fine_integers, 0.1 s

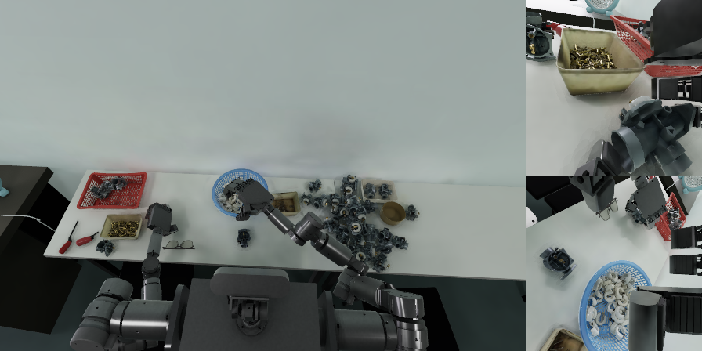R 442 98 294, -6 49 -87, -96 -28 -9, 77, tips -59 -49 146, -82 -138 145, -57 -156 143, -6 -90 64. L 471 520 40, -9 56 -82, 90 41 18, 64, tips -58 71 136, -76 160 130, -35 143 124, -11 105 33. Camera -96 -32 1284, 57 3 -82, 4 -100 0
44227,9771,29388,-21997,16035,4942,7738,-5894,-4920,14602,-8209,-13844,14530,-5746,-15650,14273,-556,-8993,6383,47075,51997,3951,-13886,-22869,-6378,6400,-5756,7118,13639,-7623,16013,13027,-3471,14310,12380,-1098,10487,3277

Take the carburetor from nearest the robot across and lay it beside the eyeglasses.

44225,9773,29387,-21996,16071,4942,8082,-5887,-4939,14592,-8184,-13804,14520,-5721,-15606,14264,-556,-8993,6382,47075,51997,3951,-13886,-22869,-6378,4809,-5748,7082,13676,-7608,15983,13024,-3479,14334,12389,-1112,10489,3231
